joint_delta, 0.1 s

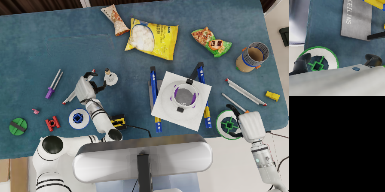R joints 2 -65 -2 -96 -95 86 -10, 288 -358 139, 35 44 -83, 91 7 42, 105, tips -2 71 141, -9 166 143, -18 69 92, -34 75 80, -50 77 69. L joints -73 -104 -23 -79 -10 91 9, 525 143 120, 59 -61 -53, 72 69 2, 37, tips -1 95 122, 17 128 147, 20 69 88, 37 74 78, 53 78 69. Camera 199 -6 1119, 22 -3 -97, -11 -99 0

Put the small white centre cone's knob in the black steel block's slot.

R500500500500500500500499 L495480495524501496494498
